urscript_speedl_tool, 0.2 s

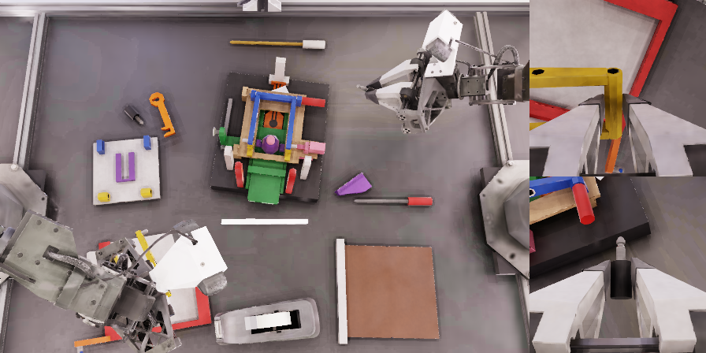R 199 713 367, -81 55 21, 38 22 90, 13. L -147 687 32, 3 100 1, 48 0 -88, 12. Camera 798, 1 96 30, 100 -1 0

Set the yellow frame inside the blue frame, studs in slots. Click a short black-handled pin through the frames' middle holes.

speedl(in_tool([0.015, -0.083, 0.057, 0.39, -0.14, 0.08]), a=5) # right
rq_move(253) # right
speedl(in_tool([0.022, -0.013, -0.093, -0.05, 0.05, -0.44]), a=5) # left
rq_move(255) # left
